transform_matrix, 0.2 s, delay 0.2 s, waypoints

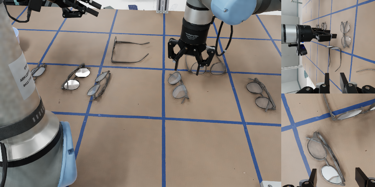R 453 -69 86, -3 1 -100, -26 -96 0, 64. L 527 223 244, 1 -89 -45, -7 45 -89, 20. Camera -134 47 572, 69 4 -72, 6 -100 1
right matrix: 0.964 -0.265 -0.034 0.453 -0.265 -0.964 0.010 -0.069 -0.036 -0.001 -0.999 0.086; gripper: 0.064
left matrix: -0.998 -0.067 0.007 0.527 -0.037 0.452 -0.891 0.223 0.056 -0.890 -0.453 0.244; gripper: 0.020

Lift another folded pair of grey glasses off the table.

right matrix: 0.988 0.157 -0.001 0.422 0.157 -0.988 0.005 -0.049 0.000 -0.005 -1.000 0.082; gripper: 0.066
left matrix: -0.998 -0.065 0.010 0.526 -0.038 0.455 -0.890 0.223 0.053 -0.888 -0.457 0.244; gripper: 0.019
